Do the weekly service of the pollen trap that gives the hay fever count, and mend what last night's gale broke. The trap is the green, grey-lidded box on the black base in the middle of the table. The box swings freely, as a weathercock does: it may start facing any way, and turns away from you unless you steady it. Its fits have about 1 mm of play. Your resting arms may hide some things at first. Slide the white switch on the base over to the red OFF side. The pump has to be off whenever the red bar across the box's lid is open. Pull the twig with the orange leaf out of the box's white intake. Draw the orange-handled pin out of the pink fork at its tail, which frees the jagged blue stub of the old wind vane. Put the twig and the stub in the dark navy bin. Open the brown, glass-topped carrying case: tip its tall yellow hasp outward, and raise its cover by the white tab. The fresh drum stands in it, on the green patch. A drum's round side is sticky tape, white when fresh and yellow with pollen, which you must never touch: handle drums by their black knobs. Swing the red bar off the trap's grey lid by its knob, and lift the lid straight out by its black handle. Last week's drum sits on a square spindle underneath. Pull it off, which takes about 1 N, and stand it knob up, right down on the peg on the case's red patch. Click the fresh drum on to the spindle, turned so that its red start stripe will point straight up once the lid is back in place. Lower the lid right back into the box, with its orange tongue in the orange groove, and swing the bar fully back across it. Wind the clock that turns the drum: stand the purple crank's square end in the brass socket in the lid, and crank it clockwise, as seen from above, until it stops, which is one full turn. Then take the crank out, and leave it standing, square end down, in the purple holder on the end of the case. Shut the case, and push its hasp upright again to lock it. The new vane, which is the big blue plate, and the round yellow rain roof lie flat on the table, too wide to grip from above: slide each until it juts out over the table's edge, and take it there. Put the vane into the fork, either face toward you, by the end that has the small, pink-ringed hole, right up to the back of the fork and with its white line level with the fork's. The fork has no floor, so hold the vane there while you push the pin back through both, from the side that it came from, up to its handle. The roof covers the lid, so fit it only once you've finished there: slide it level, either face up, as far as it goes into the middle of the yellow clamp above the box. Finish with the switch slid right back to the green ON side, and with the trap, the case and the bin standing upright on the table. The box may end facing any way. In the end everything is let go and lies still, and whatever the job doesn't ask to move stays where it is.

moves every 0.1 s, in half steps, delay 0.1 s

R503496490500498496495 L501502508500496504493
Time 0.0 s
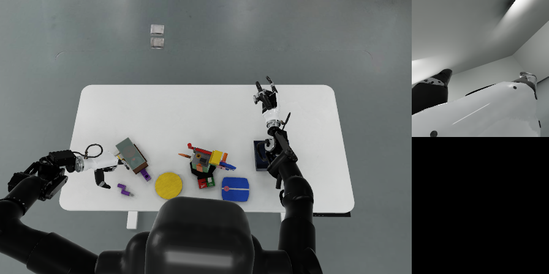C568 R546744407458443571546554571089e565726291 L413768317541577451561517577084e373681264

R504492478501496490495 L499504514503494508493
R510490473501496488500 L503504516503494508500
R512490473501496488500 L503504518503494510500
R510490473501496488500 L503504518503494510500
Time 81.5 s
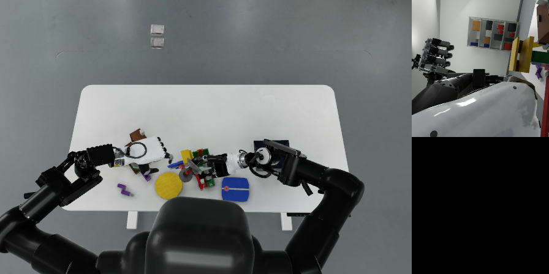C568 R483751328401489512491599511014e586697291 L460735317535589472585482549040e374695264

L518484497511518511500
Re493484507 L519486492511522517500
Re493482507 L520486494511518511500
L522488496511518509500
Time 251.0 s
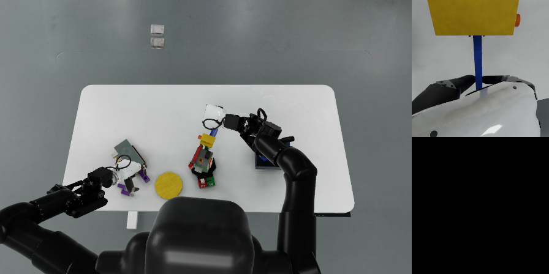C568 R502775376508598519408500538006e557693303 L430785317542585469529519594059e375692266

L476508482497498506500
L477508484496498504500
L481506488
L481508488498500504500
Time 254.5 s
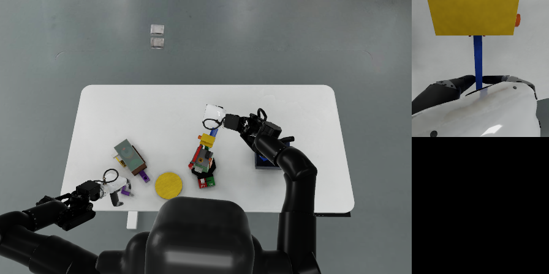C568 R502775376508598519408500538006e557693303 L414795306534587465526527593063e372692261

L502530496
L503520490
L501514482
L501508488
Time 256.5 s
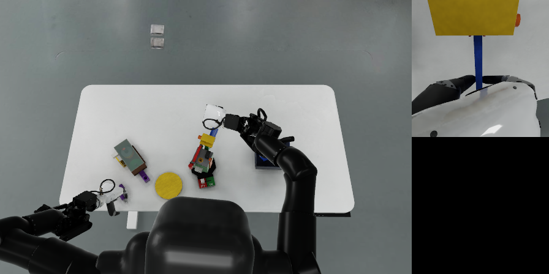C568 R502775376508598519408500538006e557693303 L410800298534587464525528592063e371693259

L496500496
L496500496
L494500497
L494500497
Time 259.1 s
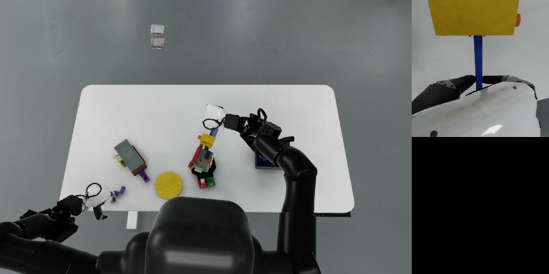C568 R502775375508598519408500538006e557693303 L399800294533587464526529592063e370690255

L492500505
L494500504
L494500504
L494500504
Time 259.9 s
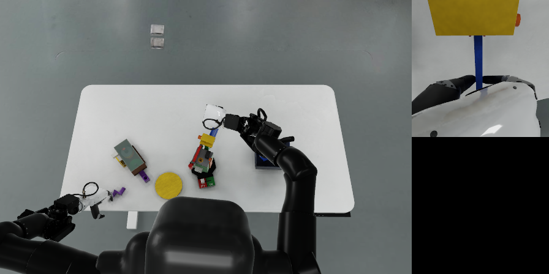C568 R502775375508598519408500538006e557693303 L396800295533587464526529592063e370690255

L497498506
L497498508
L497498508
L497498508
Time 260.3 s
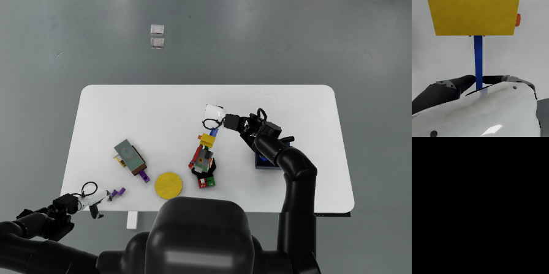C568 R502775375508598519408500538006e557693303 L395800295533587463525529592063e370690255

L497500508
L501500508
L502498506
L502498506
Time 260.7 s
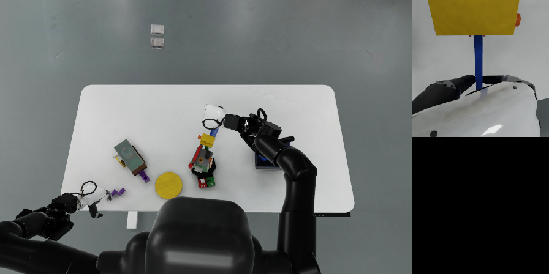C568 R502775375508598519408500538006e557693303 L394800296533587464525529592063e370690255

L502498506
L502498506
L502498504
L502498504
L502498504
L502498504
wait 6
L493500507
L483500511
L480502520
L486502521
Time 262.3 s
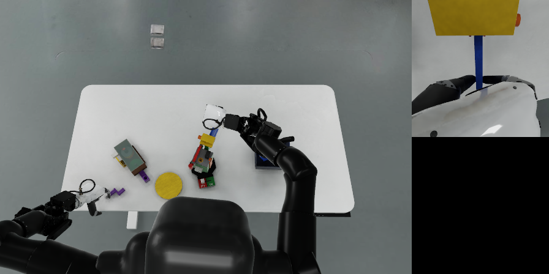C568 R502775375508598519408500538006e557693303 L392800298534587464526529592063e370690256

L493500517
L493500515
L493502517
L494502519
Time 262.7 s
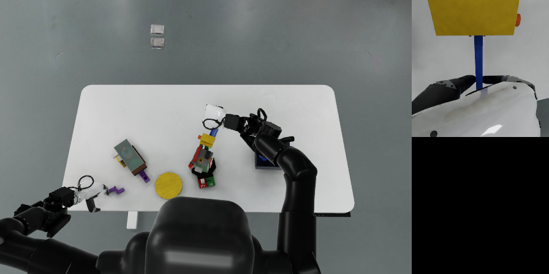C568 R502775375508598519408500538006e557693303 L391800301534587464526529592063e371691257

L497500516
L497500514
L499500514
L499502512
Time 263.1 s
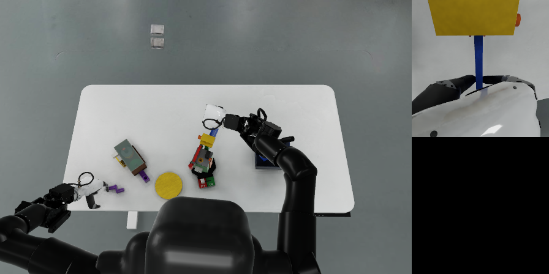C568 R502775375508598519408500538006e557693303 L390800305534587464526529592063e371692258

L499500510
L499500508
L499500508
L499502508
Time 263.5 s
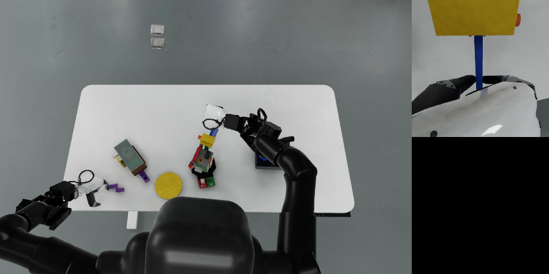C568 R502775375508598519408500538006e557693303 L390800306534587464526529592063e372693259

L501502508
L500500506
L500500506
L499500508
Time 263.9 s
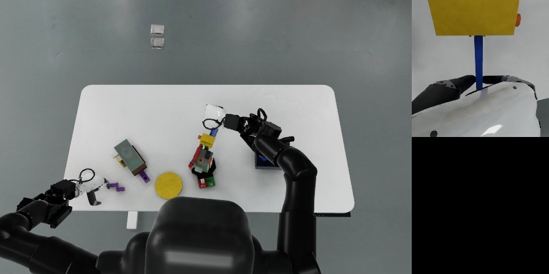C568 R502775375508598519408500538006e557693303 L391800308534587464526529592063e372693260

L499500506
L499500506
L500502506
L500502506
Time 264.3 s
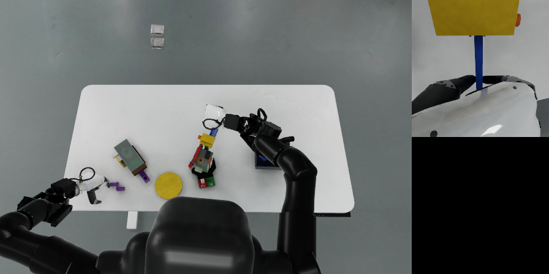C568 R502775375508598519408500538006e557693303 L391800309534587464526529592063e372694261

L500500506
L499500506
L501500508
L500500506
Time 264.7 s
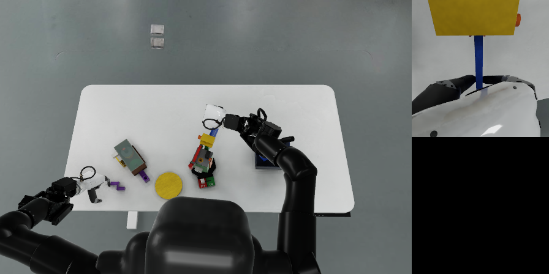C568 R502775375508598519408500538006e557693303 L391800310534587464526529592063e372694261

hold
hold
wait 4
L500494494
L499488488
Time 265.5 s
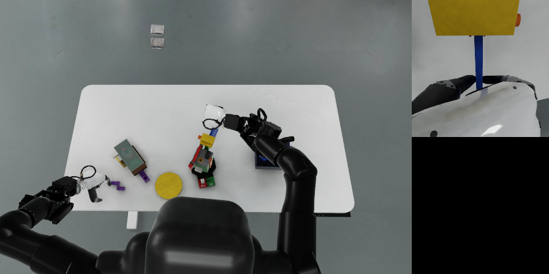C568 R502775375508598519408500538006e557693303 L392800310534587464526529592064e372694261

L505482494504498502491
L510478501506498503491
L516476503506498503500
L514478505504498504500
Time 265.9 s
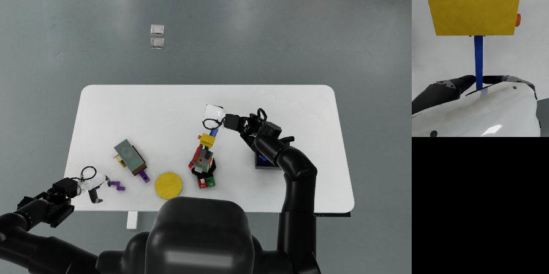C568 R502775375508598519408500538006e557693303 L393796310533588467524527593060e371691259

L519488506509496507490
L523496510515492511490
L529500506515492509500
L524504500511494507500
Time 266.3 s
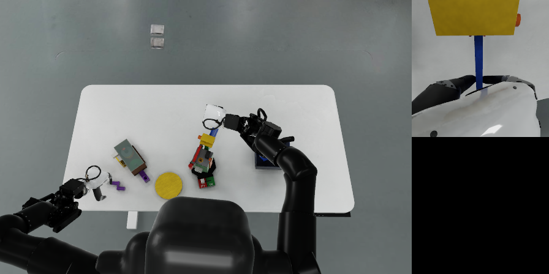C568 R502775375508598519408500538006e557693303 L397794312528593476518520596050e371690259

L524506500508496505491
L522508498508496505491
L522508498506496505500
L520508496506496505500
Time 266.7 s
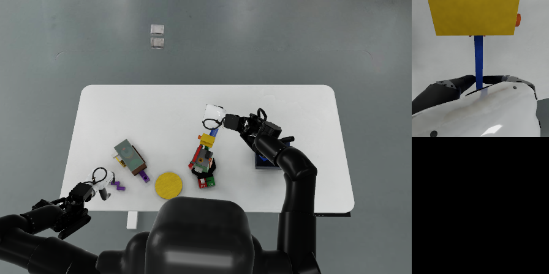C568 R502775375508598519408500538006e557693303 L400795314524596485512513598041e371691259

L518506499506498503500
L516508497504498504500
L514506497
L514506495502498502492
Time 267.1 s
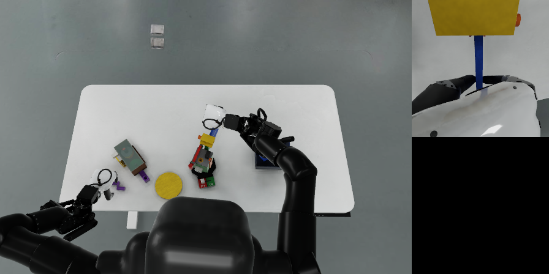C568 R502775375508598519408500538006e557693303 L403795315520597490509509599041e372694261

L510506497504498502492
L512508495502500502500
L510508495502500502500
L510508497
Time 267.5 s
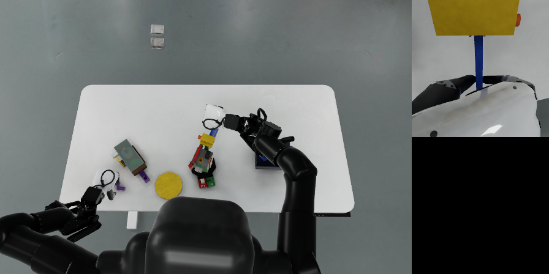C568 R502775375508598519408500538006e557693303 L405796315519598493508506600033e373696262

L510508495500498502500
L506506498
L510506495502500500500
L508506495
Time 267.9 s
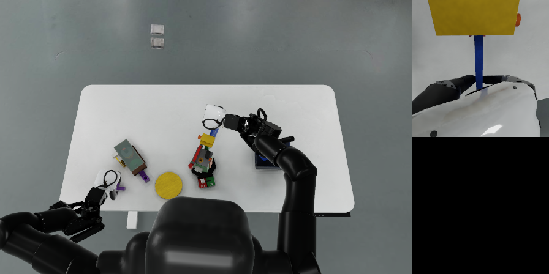C568 R502775375508598519408500538006e557693303 L406797316517598495507504600033e374698262

L507506493502500502500
L508506497e499516492
L510506495500498502500e499518490
L503510488
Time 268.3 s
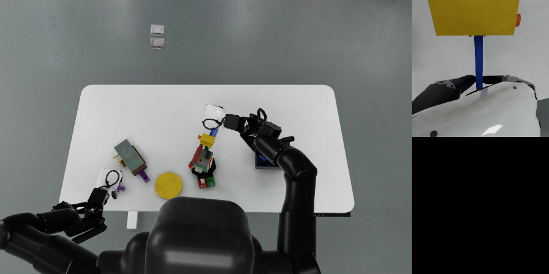C568 R502775375508598519408500538006e557693303 L407797317516599498506502600033e374700262

L507508491500500500500
L508504497502500500500
L504504498
L502504498
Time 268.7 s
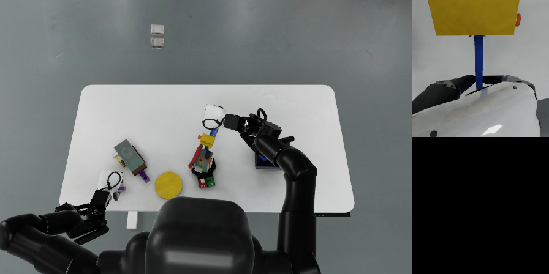C568 R502775375508598519408500538006e557693303 L408798316515599498505501600033e374701262

hold
hold
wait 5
L500504500
L500510500
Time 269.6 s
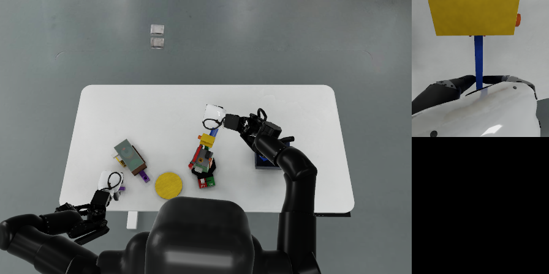C568 R502775375508598519408500538006e557693303 L408799316515599498505501600033e374702262

L500512498
L500512498
L500510498500502500500
L500508498e499514488
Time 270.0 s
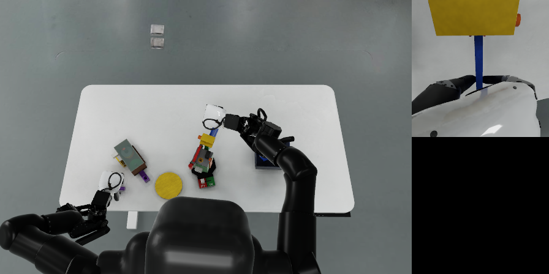C568 R502775375508598519408500538006e557693303 L408801316516599498505501600033e375703262

L498508498e499514486
L495514490
L500510496
L502506500500500500495
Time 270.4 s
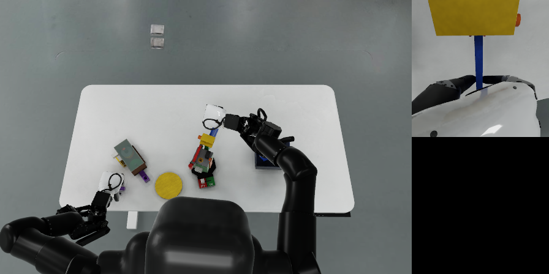C568 R502775375508598519408500538006e557693303 L408802316515599498506501600033e375705260

L500506500500500500495
L500506500
L500506500e499514486
L500506500e499514484
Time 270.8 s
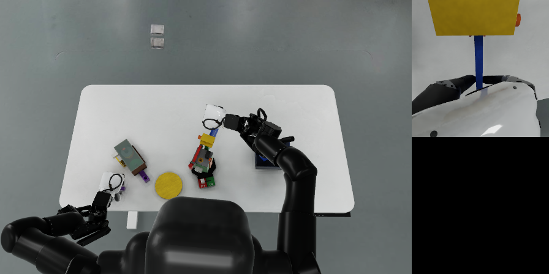C568 R502775375508598519408500538006e557693303 L408803317516599499506500600028e375706260

L497514486
L500508494500500500492
L500504500500500500492
L500504500500500500492
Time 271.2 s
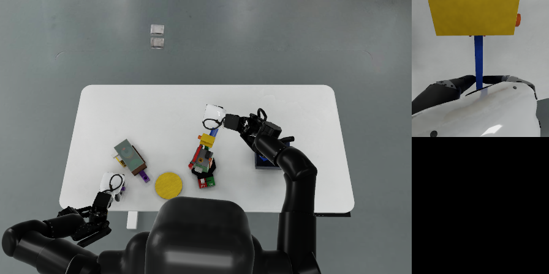C568 R502775375508598519408500538006e557693303 L408804316515599498506501600022e375708258

L500504500500500500495
L500502500500500500487e499508488
L500502500500500500489e499508488
L499506490498500500492
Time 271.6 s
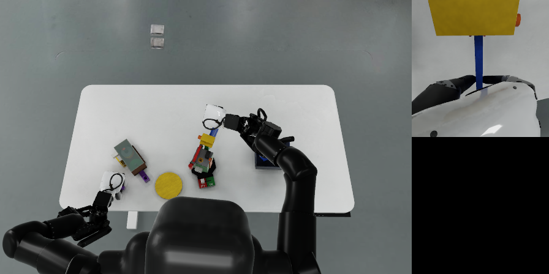C568 R502775375508598519408500538006e557693303 L408804317516599499506500600013e375709258

L500502494498500500492
L500500498498500500492
hold
hold
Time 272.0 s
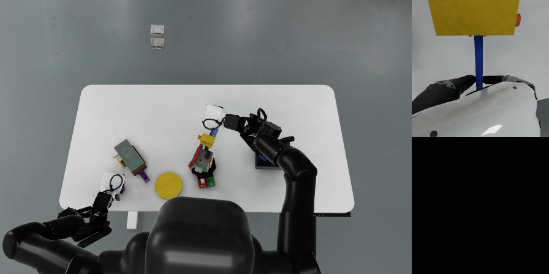C568 R502775375508598519408500538006e557693303 L408805316516599498506501600013e375709257

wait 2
R496500500502496500499 L500488500
R492500503502494500499 L500476500
R492500503500492500499 L498468504
R492502503500494500499 L496470504
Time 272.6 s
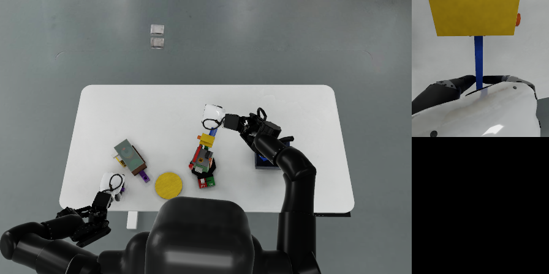C568 R501774376507598520406499535006e556694304 L408802315516599497506502600013e374707257

R494502502500494500499 L498470504
R494502500 L500470502e491490483
R494502502500496500499 L500468504e490490481
R492502503500494500499 L499478488
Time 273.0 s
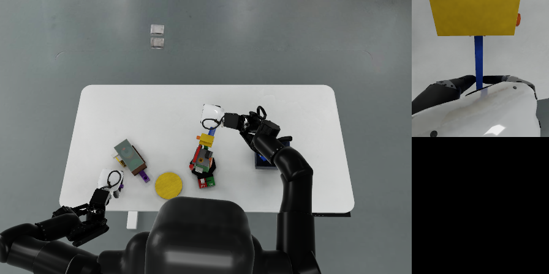C568 R500774376506598520405499532006e554695304 L409796316516599498506501600013e373704255

R492502503500494500499 L500474494
R494500500 L500476500
R498500500 L505476508502500498492
L511476513501500494492
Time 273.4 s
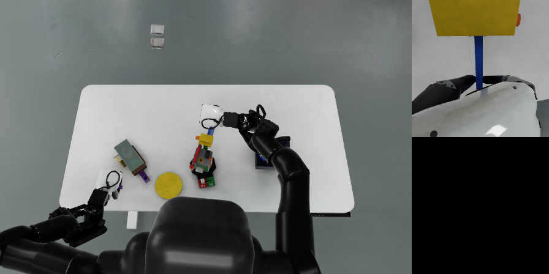C568 R499774377505598520404499529006e553696304 L409792315516599497506502600013e371701253

L513474515499502492492
L513474515500502494492e497496490
L513474515501500494492e497498490
L514486501497500492492
